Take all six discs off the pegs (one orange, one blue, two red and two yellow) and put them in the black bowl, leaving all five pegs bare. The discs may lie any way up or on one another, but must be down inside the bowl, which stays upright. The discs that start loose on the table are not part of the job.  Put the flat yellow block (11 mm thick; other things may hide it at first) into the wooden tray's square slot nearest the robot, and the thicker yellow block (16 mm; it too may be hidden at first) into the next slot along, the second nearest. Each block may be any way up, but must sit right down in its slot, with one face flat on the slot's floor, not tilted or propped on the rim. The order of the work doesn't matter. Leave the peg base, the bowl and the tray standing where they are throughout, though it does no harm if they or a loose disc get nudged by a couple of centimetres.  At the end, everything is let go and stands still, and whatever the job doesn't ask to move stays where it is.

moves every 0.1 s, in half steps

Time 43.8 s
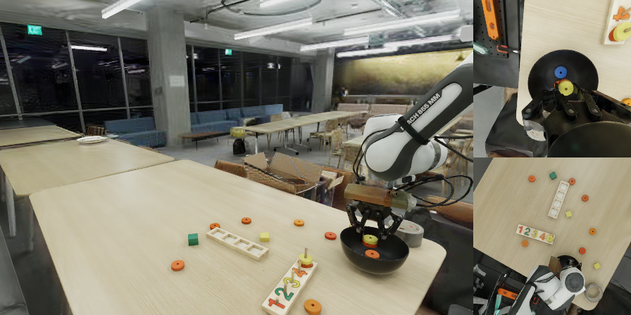C516 R591607412499600497418501558037e630470326

R520534516508498499490
R518534515506500498490
R518534515506500498490
R516532516506500500490
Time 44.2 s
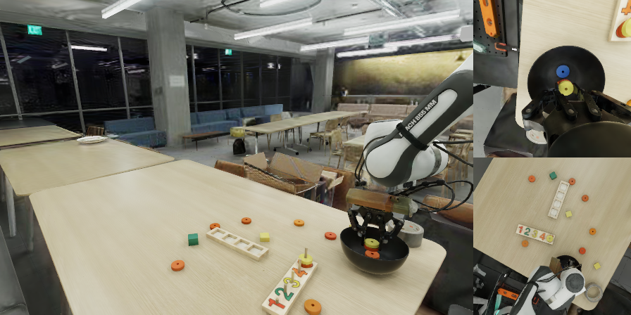C516 R592611412500600497418502558037e628471328

R516530516506500500490
R516530516506500500490
R513526514506500500490
R510520511506500500490
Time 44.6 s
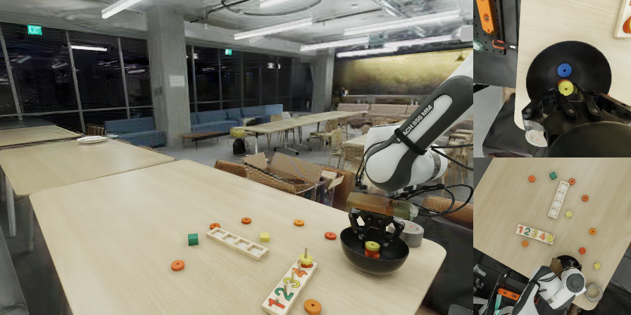C516 R593613413500600497418502558037e627471330

R508516510506500500490
R508512510507500502490
R508510510507500502490
R508510510507500502490
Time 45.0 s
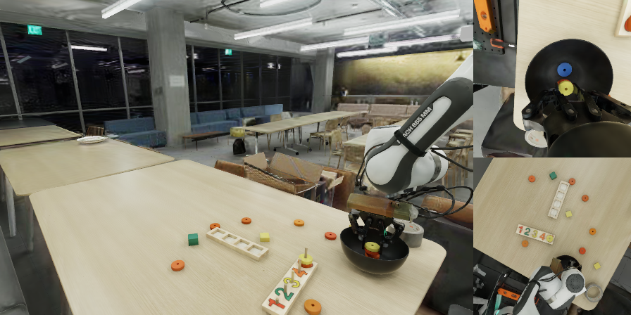C516 R593614413500600498418501558037e627471331

R506508506
R503506503502498499514
R501502502502498499508
R498500501500498500508
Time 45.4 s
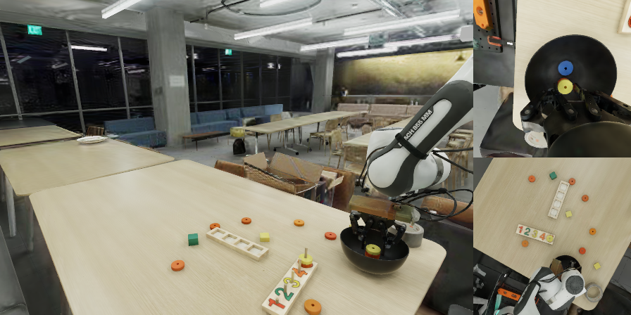C516 R594615414500600500418500558044e627471331

hold
hold
hold
R496476499500500500507
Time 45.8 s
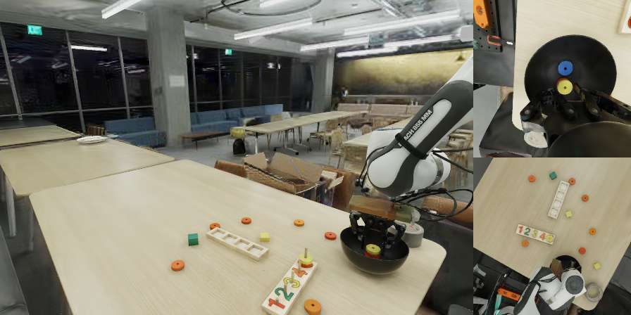C516 R594615414500600500418500557045e627471331

R491454499500500500507
R471430495500500500505
R454412488
R433414483
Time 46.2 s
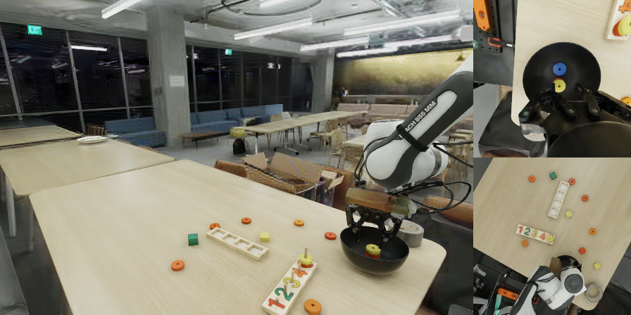C516 R590608414498600501417498556052e628470327

R420426477
R426444477497504497500
R424464475496504495500
R418476477496506495500
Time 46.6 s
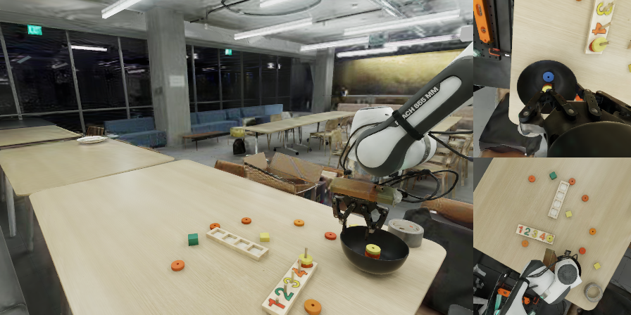C516 R578601412498600502417497556052e629470324

R412482477496506495500
R404486478496506495500
R400492479494504496500
R399494482494504496500
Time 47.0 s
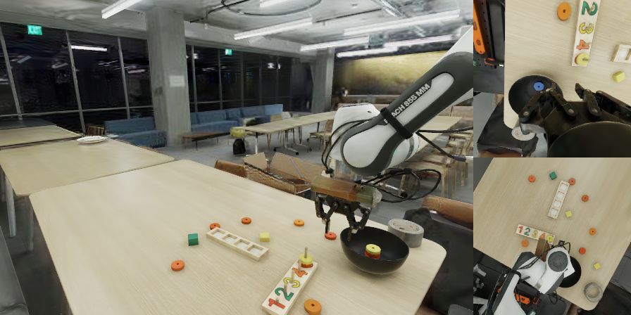C516 R564599408498600503417497555052e626470324

R405496482494506496500
R414498485494506496500
R425498486494506496500
R439498487494506494500
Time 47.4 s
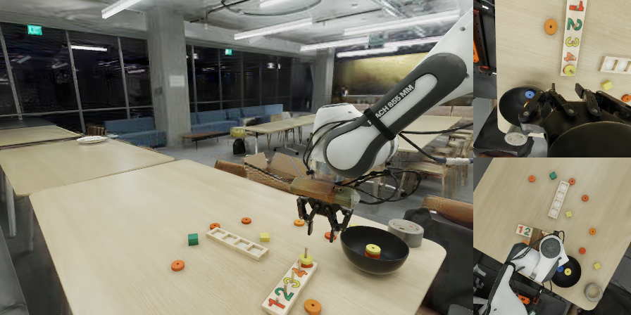C516 R552599406498600503417497555052e621471327

R452498491494506494500
R461500492494506496500
R468504492494506496500
R471506491494504496500
